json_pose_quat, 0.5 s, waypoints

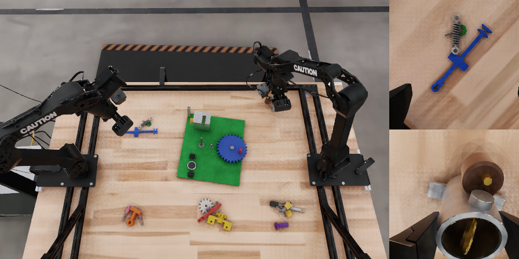R 292 -310 46, 0 -18 -98, 100 8 -1, 44. L 145 287 173, 23 -25 -94, -73 -68 0, 80. Camera -306 25 1042, 42 0 -91, 0 -100 -1
{"right": {"position": [0.292, -0.310, 0.046], "rotation": [0.063, 0.676, 0.731, -0.065], "gripper": 0.044}, "left": {"position": [0.145, 0.287, 0.173], "rotation": [0.071, 0.902, -0.394, 0.159], "gripper": 0.080}}

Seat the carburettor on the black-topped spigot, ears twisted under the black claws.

{"right": {"position": [0.291, -0.311, 0.072], "rotation": [0.062, 0.676, 0.731, -0.068], "gripper": 0.028}, "left": {"rotation": [0.071, 0.902, -0.395, 0.159]}}
